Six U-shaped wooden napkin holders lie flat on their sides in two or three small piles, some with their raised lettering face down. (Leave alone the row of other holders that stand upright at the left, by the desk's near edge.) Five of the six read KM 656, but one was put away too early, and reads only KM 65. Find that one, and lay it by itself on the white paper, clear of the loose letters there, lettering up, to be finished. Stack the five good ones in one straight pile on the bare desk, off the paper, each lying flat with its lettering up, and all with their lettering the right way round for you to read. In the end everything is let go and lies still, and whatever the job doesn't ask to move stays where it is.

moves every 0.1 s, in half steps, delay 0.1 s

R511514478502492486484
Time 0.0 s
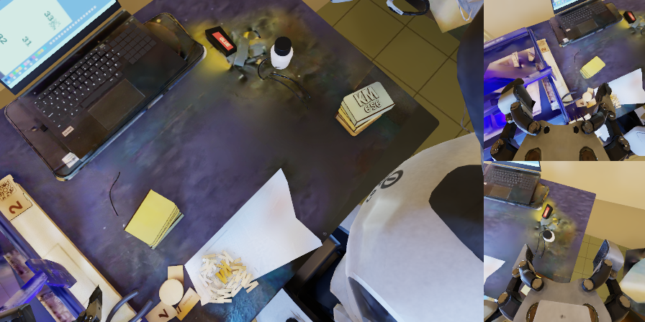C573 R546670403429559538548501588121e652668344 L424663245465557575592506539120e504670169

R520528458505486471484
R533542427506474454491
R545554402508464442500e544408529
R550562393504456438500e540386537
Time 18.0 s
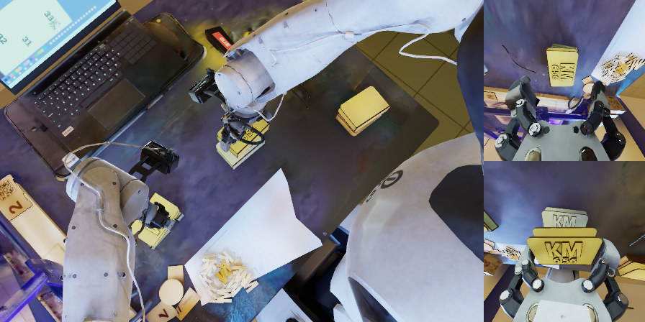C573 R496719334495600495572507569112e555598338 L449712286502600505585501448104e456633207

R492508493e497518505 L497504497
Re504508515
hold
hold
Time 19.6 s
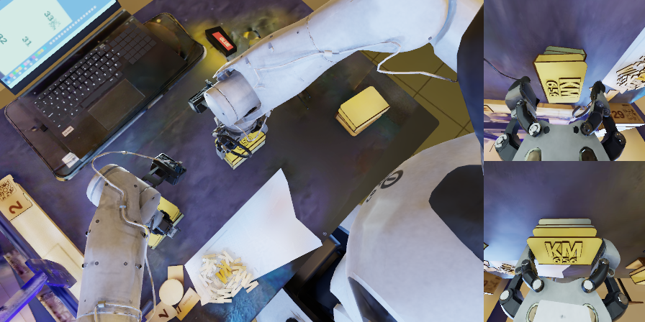C573 R495730333498600498576503565112e551610340 L448727285500600502583501444098e456638211

R500502500500500500507 L496504501501500502460
L498502501500500500460
R500486500 L500502500500500500460
R500470500 L500502500500500500460
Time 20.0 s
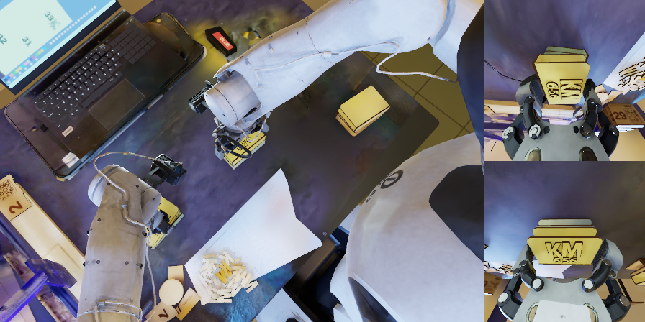C573 R495730333498600498576502565119e552609340 L447728285499600502583502444076e456637212

R498450501 L500486500
R498440501 L500472500
R498460501e513478510 L498446501
R498484501e508496509 L496430501
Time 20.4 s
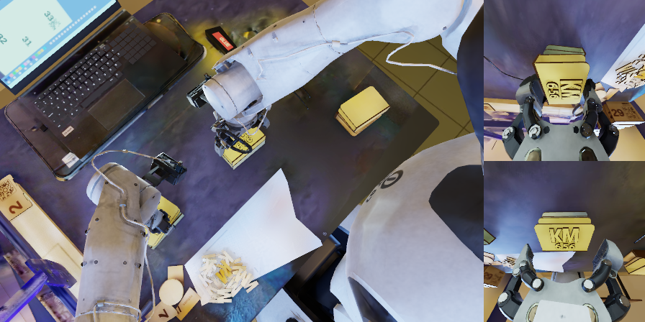C573 R495722333498600498576502565119e553604340 L448724285500600501583501444076e456636211

L495452504
L495482504
hold
hold
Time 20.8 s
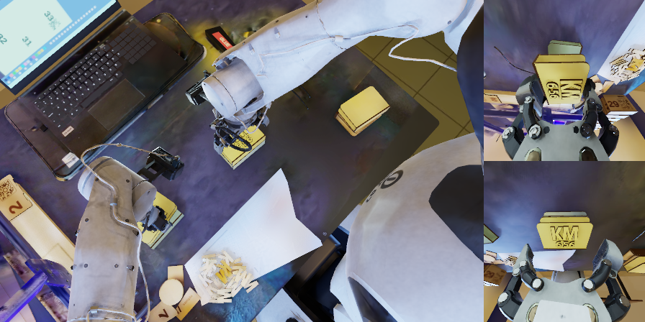C573 R495720333498600498576503565119e554604341 L448717285499600502583502444076e455633210

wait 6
R513496503500494500486 L510494510500520500490
R525492506500486500486 L519490518500540500490
R540484514500478500491 L531486532503558500490
R552480520500472500500 L537486537500570500490
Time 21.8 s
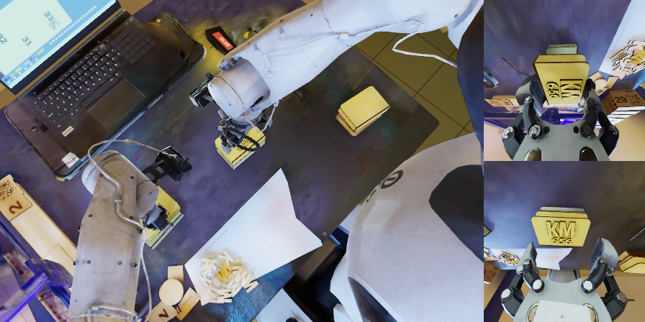C573 R500719333498600497569503572106e557600342 L450715288500600502565502424075e455630213

R566478524502464499500 L540486540500574500490e491420559
R576478524503460500500 L538488541500574500490e498348587
R583480526501458502500e553454524 L528482531498580504490e516330603
R584480527500458500500e556458524 L524482527495588507490e528360598
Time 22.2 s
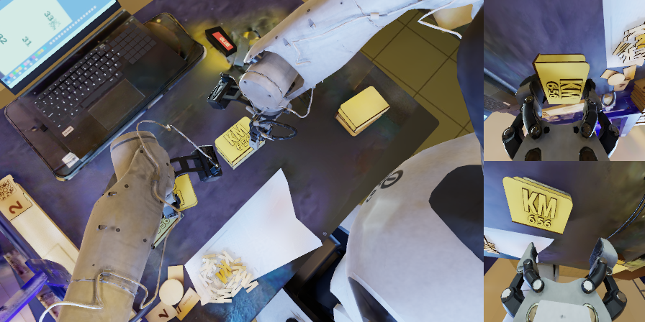C573 R512716337499600497548503587106e563592345 L459714297503600504529503404075e455620222

R584482525500458500500 L527482527495594507490e531404583
R584484525502458499500 L534484529494596505490e531434573
R585486526502458499500 L539488533495594504490e535446572
R584488527500458500500 L540490537497588503490e541450573
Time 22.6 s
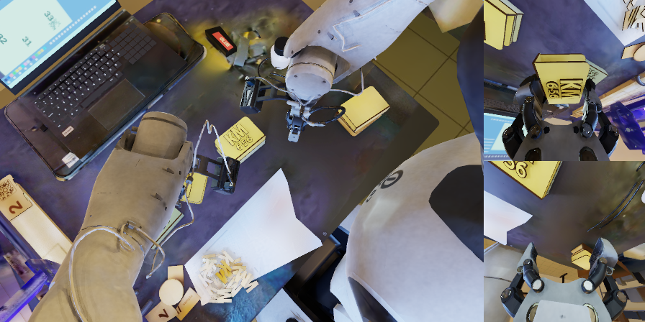C573 R530713341500600497517503598106e574584348 L466711303502600503471503404075e459603237

R585490526500458500500 L536492535497578503490
R585490526500458500500 L532494536498574501490
R587492525500458500500e558478512 L533496535498574501490
R585496526503458500500e560482513 L533496535500574503490
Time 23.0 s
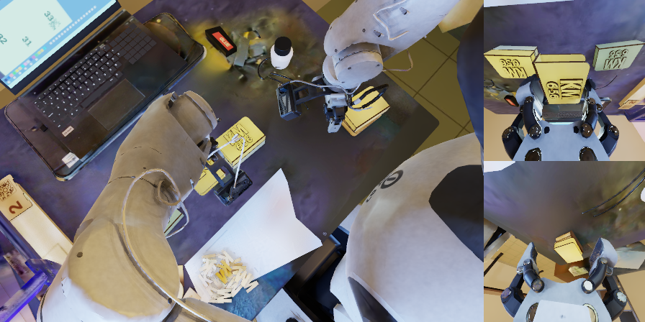C573 R550712347501600498479503598106e584577349 L475709312503600501418503443075e468595250

R578500520500462500500 L535496536500574503490
R573500518500466500500 L536498538498574501490
R563502518500472500500 L535500536498574501490
R553504514499476498500 L535500536500574503490
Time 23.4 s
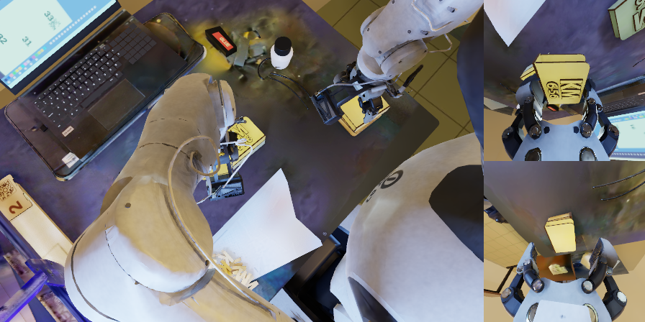C573 R563712350501600498456502590106e592575350 L482709319503600499401503488075e474594258

R538504513500484500500 L535502536500572503490
R530504509500488500500e519500508 L537502537498572501490
R515502506500494500500 L539506538500574500490e522520531
L539510538500574500490e524520532
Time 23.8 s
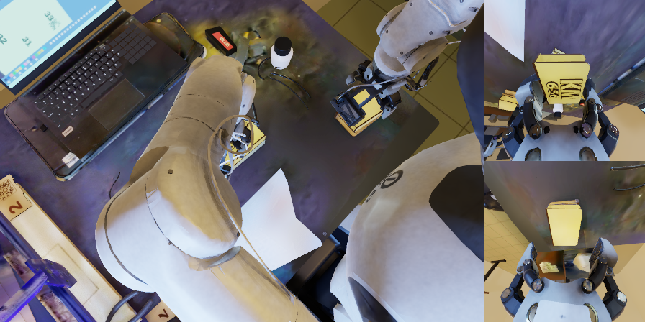C573 R570713352502600498445503584106e596574351 L490709326501600498409502542076e480594265

L534512532499562498490
L527510527498550501490
L514508514501526502490
L507504505500508500490e515496509
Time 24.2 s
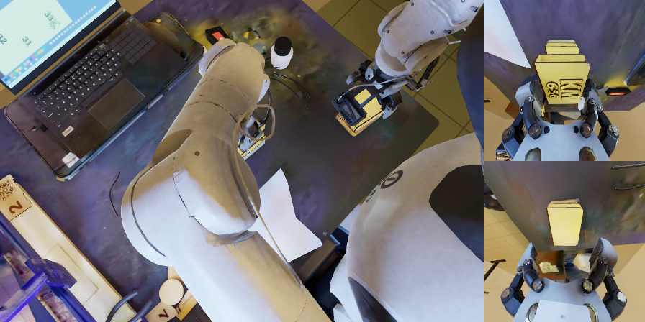C573 R571713352502600498445503584106e596574351 L495710332500600498434502575076e484597270

Le511494507
hold
hold
hold
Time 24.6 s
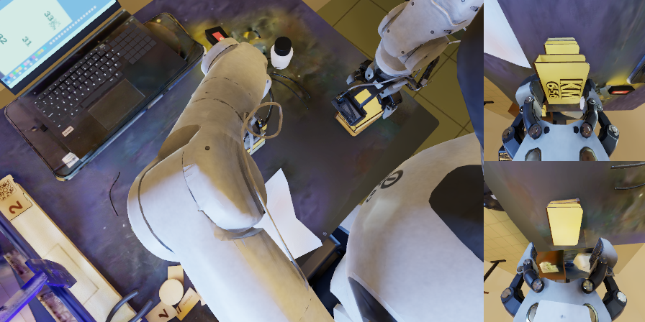C573 R571713352502600498445503584106e596575352 L496711333500600498435502576076e486598272

hold
R502526499 L502522499
R500552497 L502542496
R505562493 L503544495
R502558493 L500536497e519512518
R503546495 L500526500e524504517
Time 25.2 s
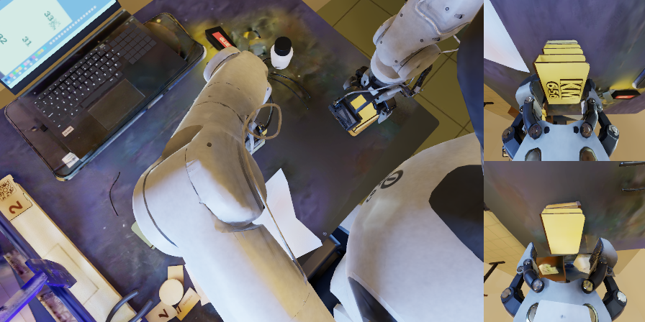C573 R570722352502600499446502584106e592581356 L497717332501600498435502576076e486601273

R503536495e493536523 L496518498
R502524496500500500460e499524518 L496510501500500500530
R499514496500502500460 L500506500500500500530
R499506496500500500460 L500502500500500500525e511496504
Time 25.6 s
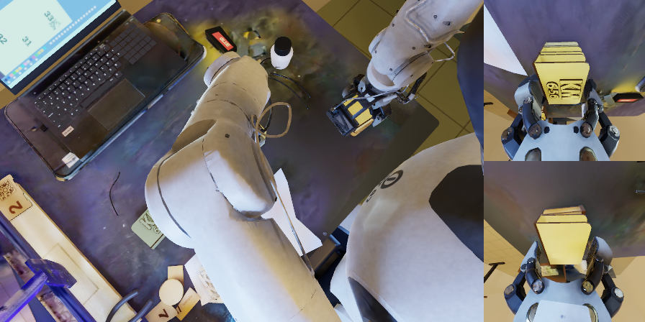C573 R571728352502600499446502584084e589587360 L496721332501600498435502576088e489602275

R499502498500500500460 L500502500500500500507e511494504
R499502498500500500460 L497484500
R499502498498500501460 L499470498
R499488498 L500452500
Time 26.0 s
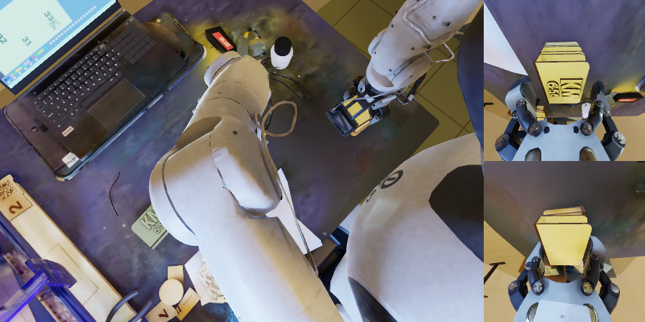C573 R571729352502600499446502584076e590587360 L496719332500600498436502576103e490600275

R499472498 L500442500
R499448498 L500462503
R500432500 L498486501
R497456503
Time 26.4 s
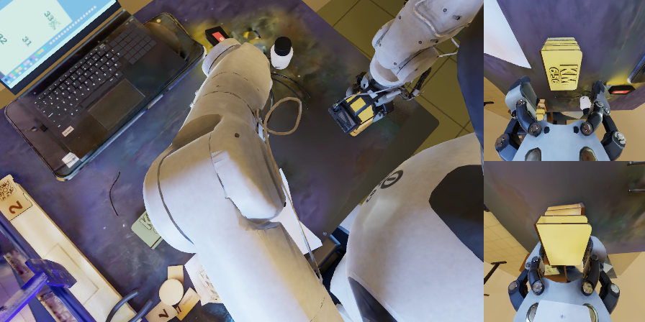C573 R571721351502600497446503584076e593582357 L496711332500600498436502576103e490594273

R497486505
hold
hold
hold
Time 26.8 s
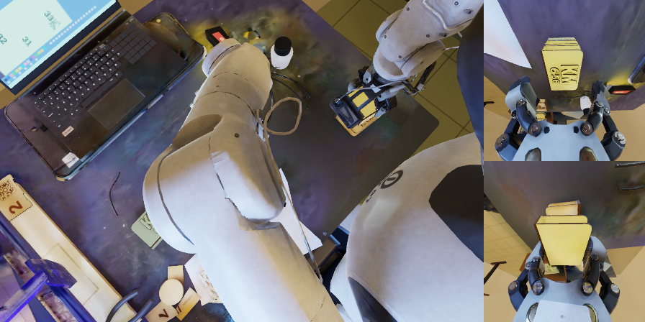C573 R570718352501600498446502584076e596578355 L496711332500600498436502576103e490594273

hold
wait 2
R488480494492496509490 L500488500510486487516
R473460489484492518490 L502478499521472475516
R446438487475490533490 L495464497527462463510
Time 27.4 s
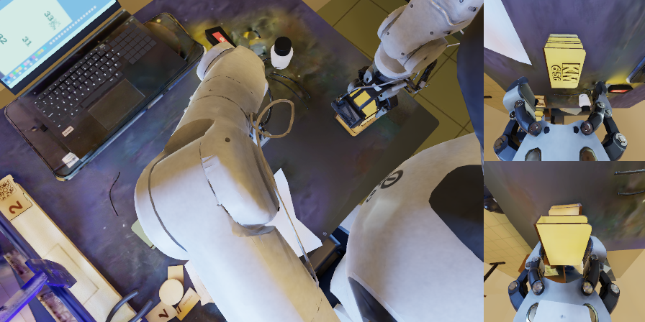C573 R569715350498600493444504583076e600577355 L497709332507600503430502572113e487593270

R427426482468488544490 L499458493528456452500
R405424484466490550490 L494456489524454447500
R394428480464488555490e593548536 L496456488522456444500
R389436477464488557490e576574549 L496458485518458439500
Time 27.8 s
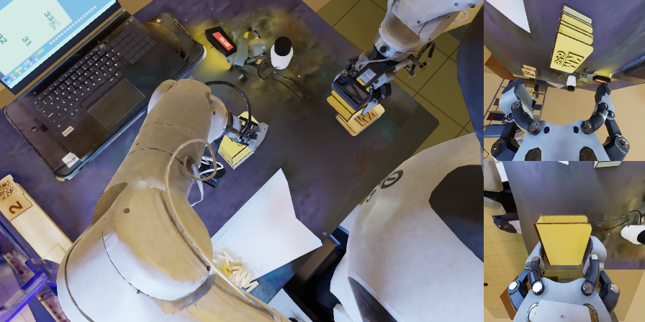C573 R553701345470590468434505575076e616578356 L496700332536589529415518549118e472592253

R385444472464490560490 L493462482515460436500
R386456466465490559490 L489464480511464434500
R386462464466492556490 L490466478509468431500
R387466462466492556490 L485466479508472430500
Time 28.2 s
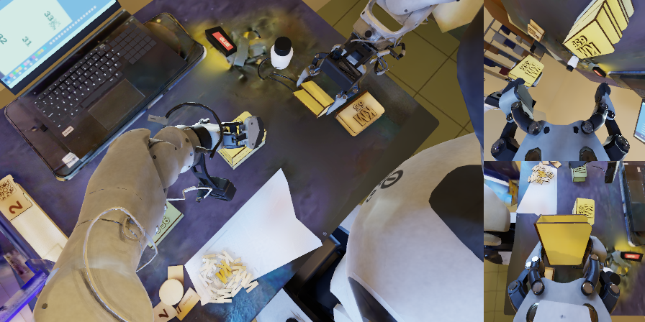C573 R526687337438553443428491569076e621597367 L496690328564556552425560528118e460601235

R389470461467492558490e434604543 L484468477505476429500
R402480461472496551490e429596529 L484470477503482431500e477584449
R415484461474498544490 L488470476502486429500e482592453
R438488468480496532490 L493472485503490436500
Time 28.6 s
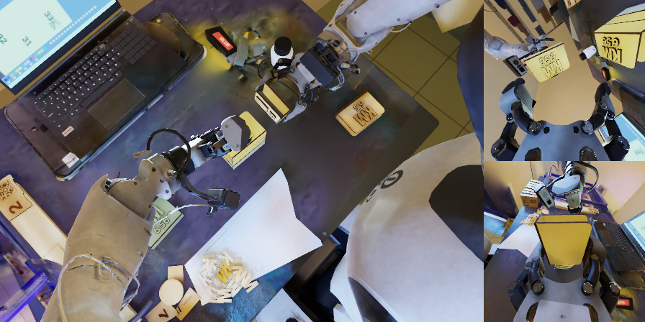C573 R507680331427517434432478570076e611612374 L494682324575522562457587522118e455613227

R454492475485498523490 L501480492501496450500
R476496489493500511490 L502492496500498474500e500542487
R493502495 L502502499499500493500e499526486
hold
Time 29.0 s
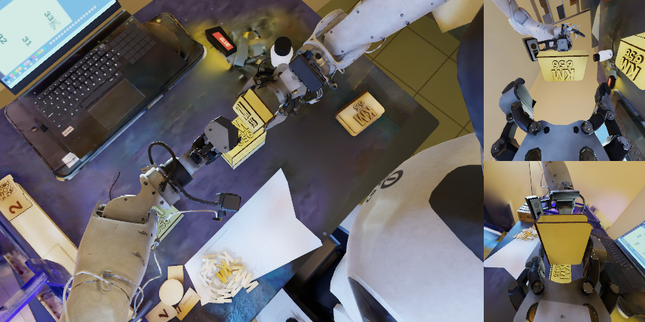C573 R500678327427501432434475571076e602620374 L493678323576499565483596522118e454624224

hold
hold
hold
L519504518
L540504537
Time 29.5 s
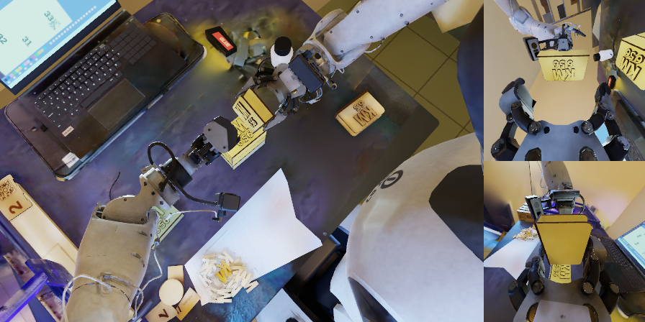C573 R499678327427502432434475571076e602621374 L493678323576498565483596521118e454625223

L554500541e504530515
L550500537e505540506
L537496530
L532496523
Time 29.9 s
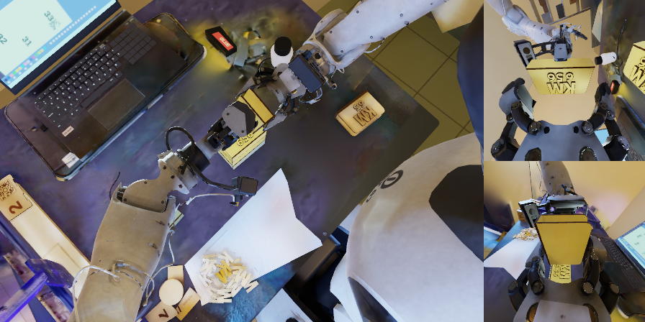C573 R499678327427502432434475571076e602621374 L502679331576499565483596521118e455630226

L523498515
L515500509e502526493
L508502504500502500460e503526487
L501498502502500499460
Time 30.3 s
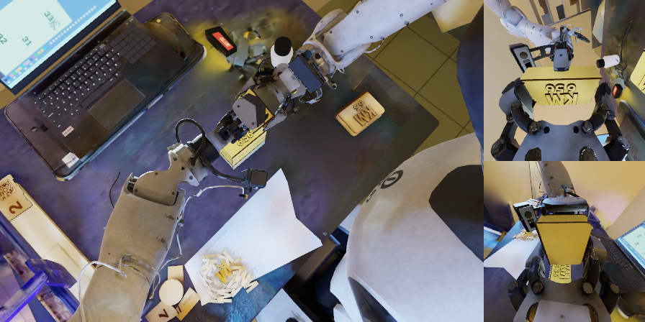C573 R499678327427502432434475571076e602621374 L506678334576499565483596521115e456632227

L500500500500500500460
L500500500500500500460
L500500500500500500460
hold
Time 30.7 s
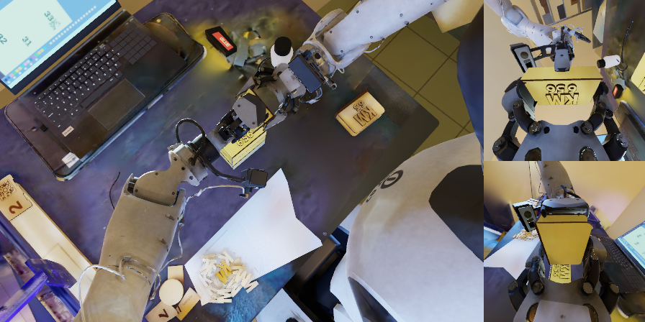C573 R499678328427502432434475571076e602621374 L506678334576498565484596522112e456633227

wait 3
R500500500500500500530
R500500500500500500530
R517500515502500499526 L487500487
R534502529503500497507 L471500474498500501490e498510463
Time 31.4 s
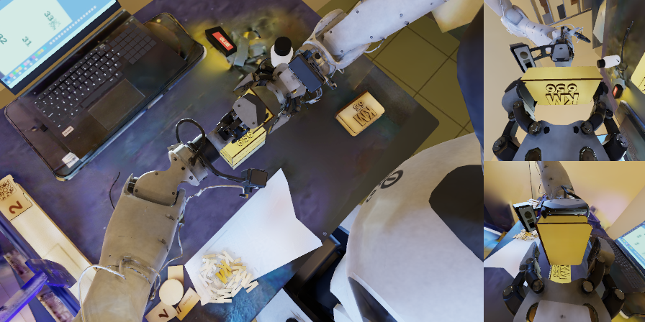C573 R500678327427501432434475571101e603619374 L505678333576498565484596522112e456633226

R559514545514502476500e552446497 L468504477484498513490e495490455
R579526547524504457500e571420489 L475508484470498524490
R597530547534506450500 L484512493461500534490
R610540544536506443500 L485526497454498542490
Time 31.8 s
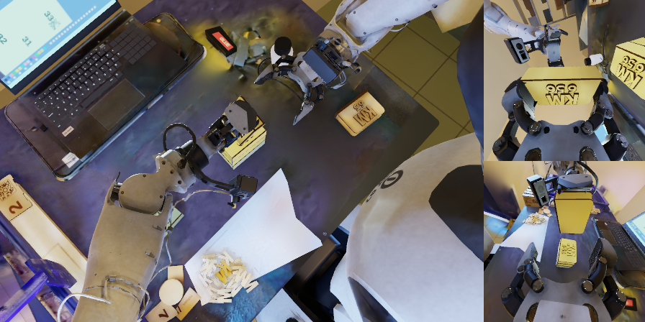C573 R513683335430526434429482568105e613610373 L500682329574519564471596505112e455629220

R614546539538506441500 L491532505453498543490
R611548539539508443500 L496532511451498545490
R612554533539510443500 L502532512451496545490e509454559
R612558530540512442500e502438465 L503532513452496546490e516460574
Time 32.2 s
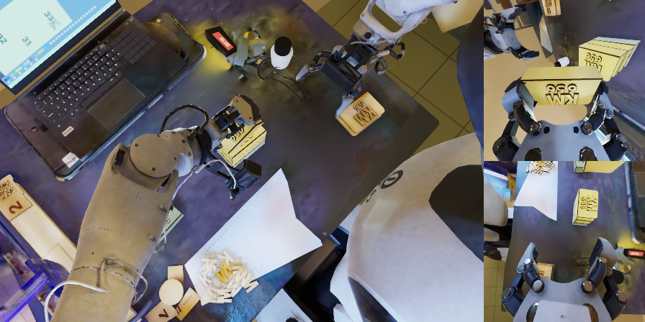C573 R537696342448570451428496569105e625594366 L497691330559563551444577469112e455617226

R609566527542512443500e477448472 L506532513454496545490
R605568525542512443500 L504532515455494546490
R596568520538510449500 L502536512455492546490
R587568515535508454500 L503538510455494546490
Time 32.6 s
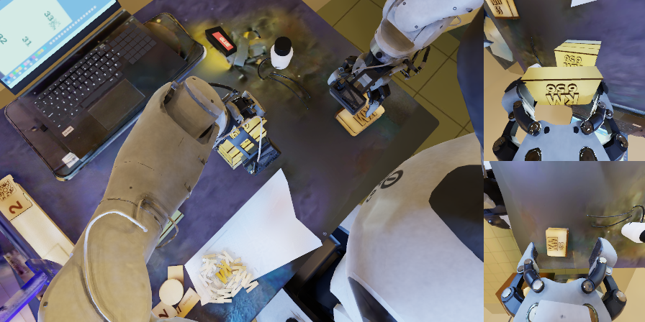C573 R561712350484597484436502577105e616584361 L496700332525594521426533442112e463609247

R563556508524508466500 L501532507463494540490
R542542502516504475500e450524515 L498526507471494534490
R521522501508502488500e478518510 L498514504484498518490e549484551
R506508498 L501504504495500507490e524486520
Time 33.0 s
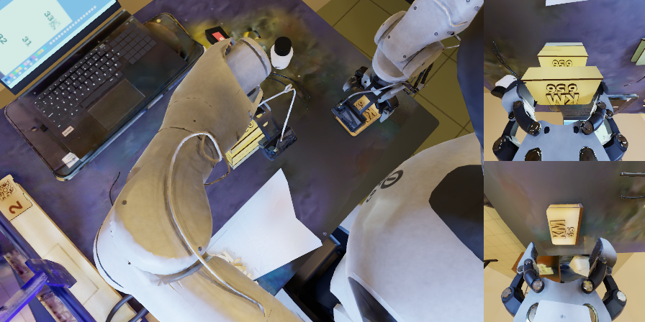C573 R570720352501600498439503579105e605585362 L496705332504600501424504435112e473606263

L493498503
hold
hold
hold
